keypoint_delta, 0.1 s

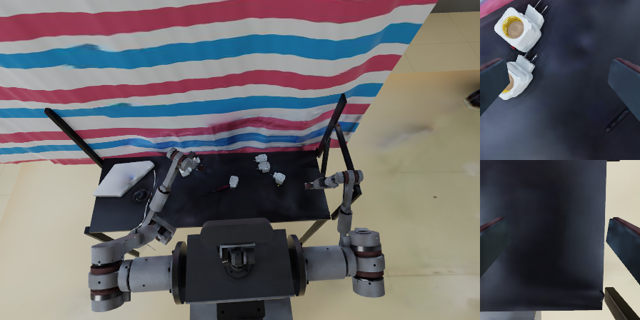R 377 1228 513, 0 96 28, 100 -1 5, 78. L -232 1206 619, 12 95 30, 91 1 -41, 78. Camera 1314, 0 88 48, 100 0 0

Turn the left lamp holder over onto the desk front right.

R500500500500500500500500500 L481514514493507471515500508
